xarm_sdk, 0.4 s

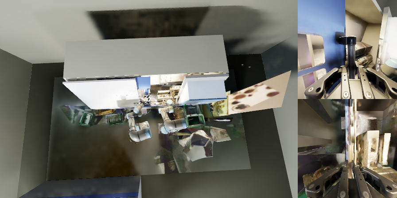R 411 -278 227, 4 0 -100, 100 6 4, 14. L 487 22 553, 76 -59 -27, -55 -80 22, 28. Camera 162 34 2226, 16 0 -99, 2 -100 0
right.set_servo_cartesian([410.5, -277.6, 226.8, 177.9, -0.1, 93.7])
right.set_gripper_position(134)
left.set_servo_cartesian([487.3, 22.0, 553.0, 140.6, -69.4, 3.2])
left.set_gripper_position(268)

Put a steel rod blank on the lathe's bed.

right.set_servo_cartesian([528.4, -237.4, 200.9, 179.5, -0.2, 93.7])
right.set_gripper_position(0)
left.set_servo_cartesian([487.2, 22.0, 552.9, 140.6, -69.4, 3.3])
left.set_gripper_position(265)
